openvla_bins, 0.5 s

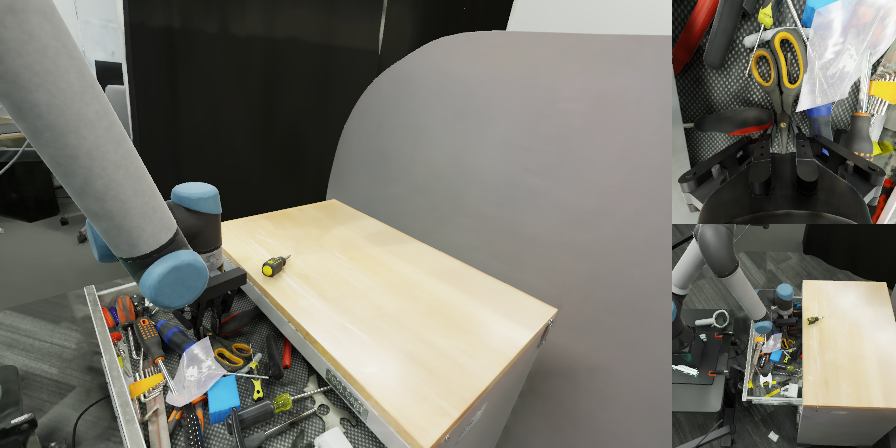R -264 214 679, -10 91 41, -68 24 -69, 25. Camera 390, 9 -91 -41

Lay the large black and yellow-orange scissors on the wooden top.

128 128 128 128 128 128 1
